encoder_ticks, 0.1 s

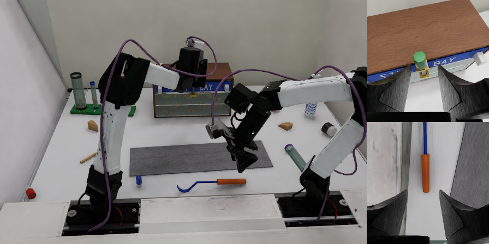R joints 55 69 47 -45 -19 -39, 108 -89 92, -8 48 -88, 99 14 -1, 54. L joints -38 110 79 17 -24 -4, 490 10 191, 94 -22 -24, -24 -97 -3, 44. Camera -765 120 822, 83 -5 -55, -5 -100 0
2679,2831,2579,1530,1831,1608,54,1615,3305,2948,2242,1776,2003,44

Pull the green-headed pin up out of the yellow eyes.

2679,2831,2579,1530,1831,1608,54,1625,3304,2955,2270,1791,2009,44
